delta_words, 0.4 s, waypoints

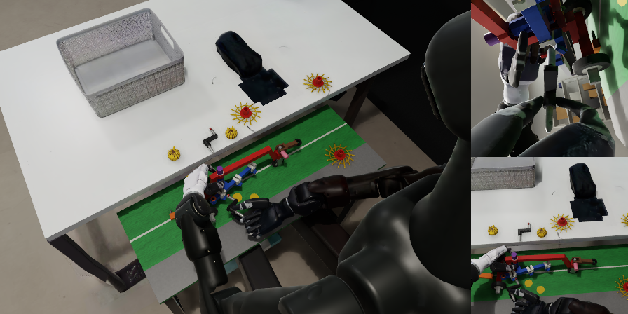R -9 928 425, -97 -19 12, -22 93 -31, 13, tips 1 92 166, -1 128 182, -14 93 121, -32 100 124, -51 106 119. L -44 912 518, 64 70 32, -45 0 89, 20, tips -4 101 162, -4 146 168, 12 111 112, 28 109 113, 48 110 110. Camera 882, 0 84 55, 100 0 0

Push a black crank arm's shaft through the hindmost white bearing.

R left 7 up 5 near 1 tipaway 0 close 13t500500500 L close 20t500500500i500500500m500500500r500500500l500500500
